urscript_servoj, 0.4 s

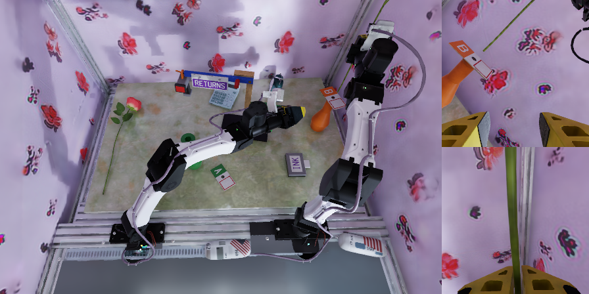R joints -20 89 94 -5 -3 -2, 467 -474 464, 95 -31 1, -31 -95 4, 4. L joints -59 129 108 22 9 -48, 334 -285 291, 39 -92 1, -62 -25 74, 39. Camera -188 -22 942, 51 1 -86, -2 -100 -2
servoj([-0.3536, 1.5516, 1.6460, -0.0800, -0.0458, -0.0383]) # right
rq_move(244) # right
servoj([-1.0362, 2.2484, 1.8870, 0.3786, 0.1550, -0.8380]) # left
rq_move(147) # left

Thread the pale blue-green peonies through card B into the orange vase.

servoj([-0.3514, 1.5295, 1.5721, -0.0296, -0.0433, -0.0278]) # right
rq_move(255) # right
rq_move(144) # left
